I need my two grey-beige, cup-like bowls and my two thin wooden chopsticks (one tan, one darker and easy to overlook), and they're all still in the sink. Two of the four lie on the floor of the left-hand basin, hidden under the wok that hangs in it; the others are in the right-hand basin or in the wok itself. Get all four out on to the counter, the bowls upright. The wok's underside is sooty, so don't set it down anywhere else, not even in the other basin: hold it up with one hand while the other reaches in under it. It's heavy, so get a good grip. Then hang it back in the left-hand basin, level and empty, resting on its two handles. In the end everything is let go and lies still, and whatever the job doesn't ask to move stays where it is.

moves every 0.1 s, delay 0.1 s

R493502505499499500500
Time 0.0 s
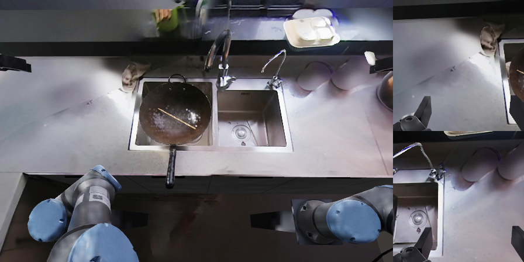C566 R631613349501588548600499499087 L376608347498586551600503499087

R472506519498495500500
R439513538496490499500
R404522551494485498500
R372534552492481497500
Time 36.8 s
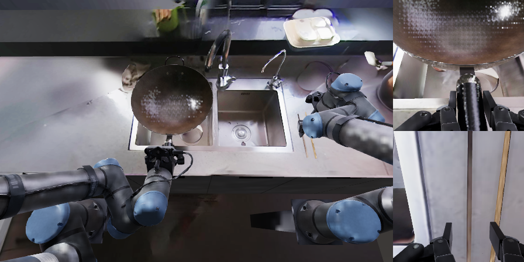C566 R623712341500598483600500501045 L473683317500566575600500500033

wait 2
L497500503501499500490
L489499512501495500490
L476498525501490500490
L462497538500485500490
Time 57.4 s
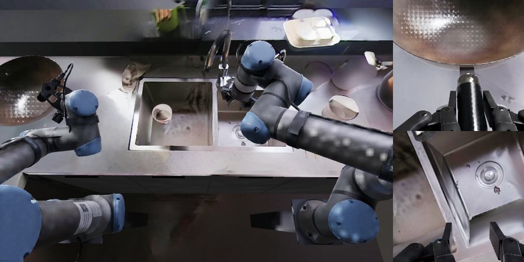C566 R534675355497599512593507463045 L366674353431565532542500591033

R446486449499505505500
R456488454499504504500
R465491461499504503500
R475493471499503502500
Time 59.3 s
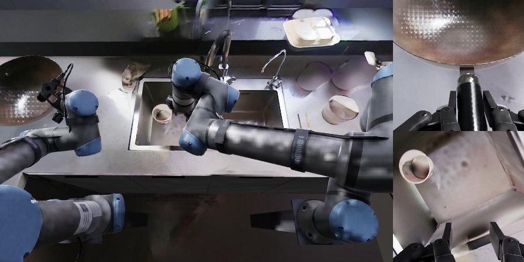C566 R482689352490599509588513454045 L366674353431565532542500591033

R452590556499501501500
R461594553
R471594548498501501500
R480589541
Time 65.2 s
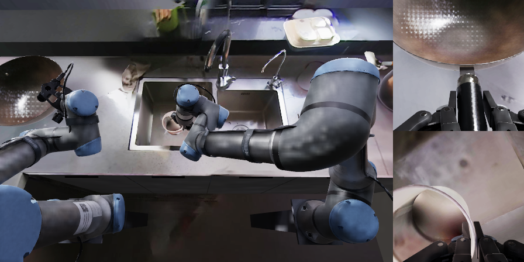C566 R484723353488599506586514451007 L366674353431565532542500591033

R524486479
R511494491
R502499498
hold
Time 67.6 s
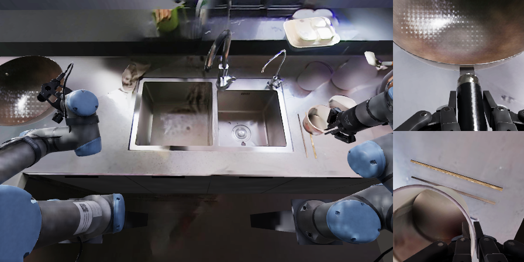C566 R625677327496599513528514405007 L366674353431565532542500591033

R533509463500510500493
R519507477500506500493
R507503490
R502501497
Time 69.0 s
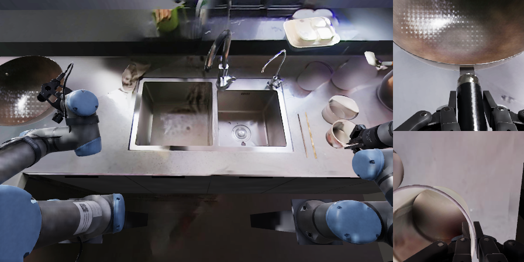C566 R650691320500599514499514401007 L366674353431565532542500591033

R540535497500514500493
R526523496500509500493
R512510497500504500493
R503503499
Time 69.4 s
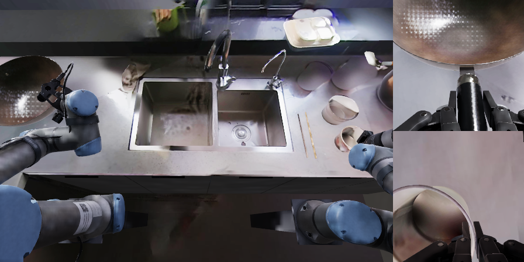C566 R663702320503599514483514402007 L366674353431565532542500591033

hold
hold
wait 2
R499506500
R499511500
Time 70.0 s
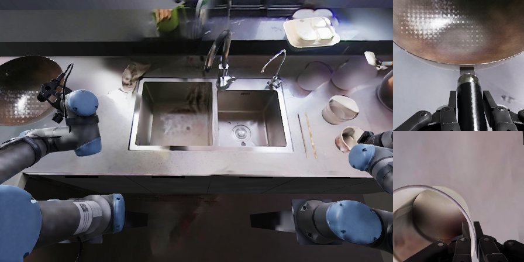C566 R663703320503599514483514402007 L366674353431565532542500591033

R499515500
R500509500
R500506500
R500504500
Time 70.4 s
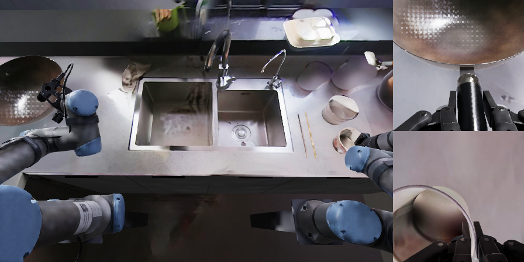C566 R663707320503599514483514402007 L366674353431565532542500591033

R500504500499500501538
R500502500499500501538
R500500501500500500537
R500499501500500500525
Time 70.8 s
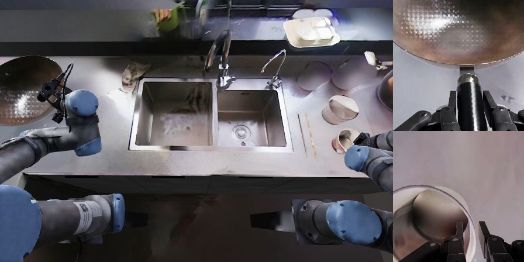C566 R663708319502599513483513402026 L366674353431565532542500591033

R500499501500500500512
hold
hold
hold
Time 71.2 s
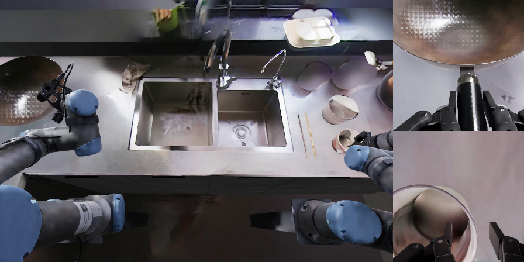C566 R663708320502599513483513402045 L366674353431565532542500591033

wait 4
R500494499
R500489498
R500483498
R500483498
R500482498
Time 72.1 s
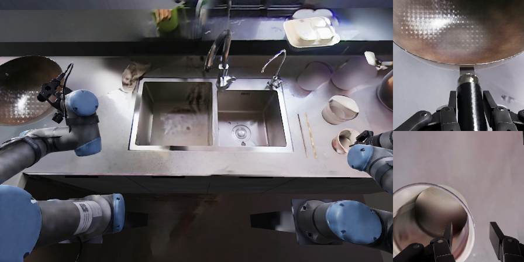C566 R663704319502599513483513402045 L366674353431565532542500591033

R500483498
R500487499
R500493500
R500498500
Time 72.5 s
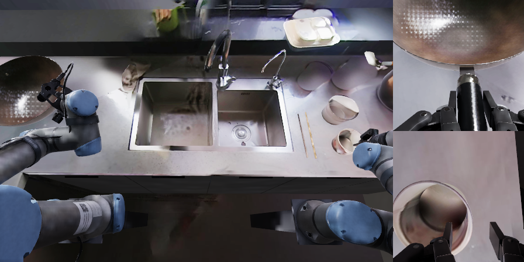C566 R663699318502599513483513402045 L366674353431565532542500591033

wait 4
R500499501500499499500
R498497503501495499500
R496494506501490498500
R494491508501484498500
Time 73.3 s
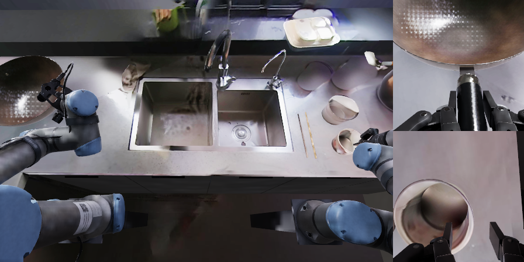C566 R662698319502599514487514402045 L366674353431565532542500591033

R492487511501480497500
R491485512502476496500
R489482514503472495500
R487481515503469494500
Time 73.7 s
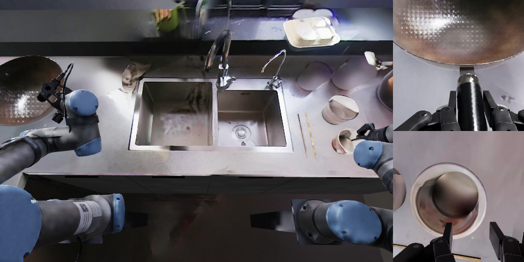C566 R659693323502599516513516402045 L366674353431565532542500591033

R486479516503467494500
R484478515503466493500
R484476514503464493500
R482476514503464492500
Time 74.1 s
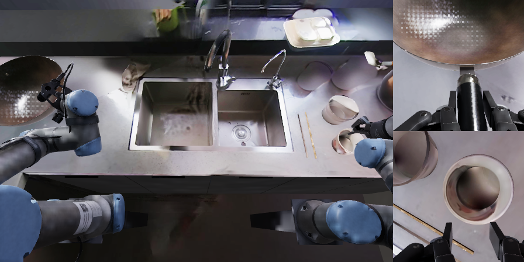C566 R654686328502598521553516417045 L366674353431565532542500591033

R483476513503464492500
R482476512503465492500
R483476510503466492500
R483478509503468492500
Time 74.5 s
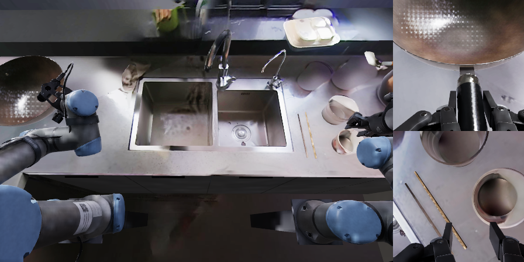C566 R647676333502597526588511454045 L366674353431565532542500591033

R485480507503470493500
R486482506503473494500
R488484505503477495500
R489487504502482495500
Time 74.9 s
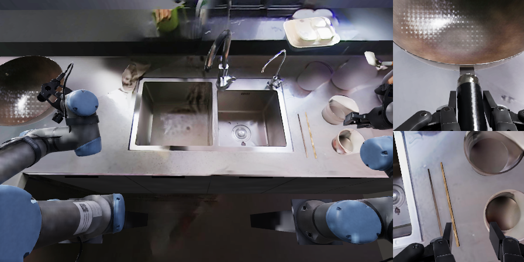C566 R643670335500596529599504484045 L366674353431565532542500591033

R493490503502487496500
R495493502501492497500
R498497501501496499500
hold
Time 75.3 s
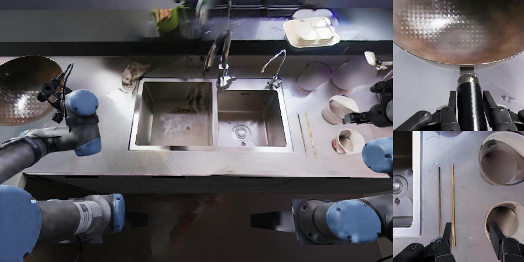C566 R640666336500595531600500500045 L366674353431565532542500591033

hold
hold
hold
L504500501
L516501504500504500490
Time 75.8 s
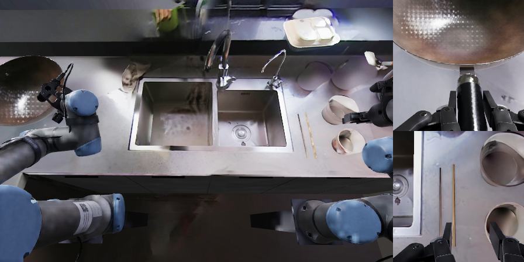C566 R640666337500595531600500501045 L366674353431565532542500591033

L534503508499509500490
L552504510499515500490
L569506509499519500490
L582506506500522500490
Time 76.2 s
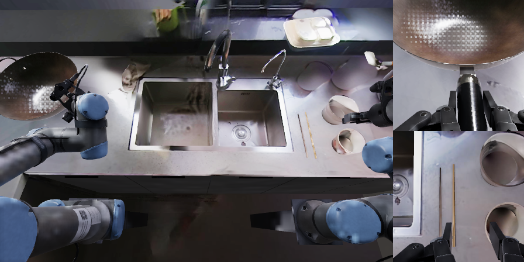C566 R640666337500595531600500501045 L380675356436566540553501585033

L593508500500525500490
L599509491500527500490
L603509481500529500490
L604509471500530500490
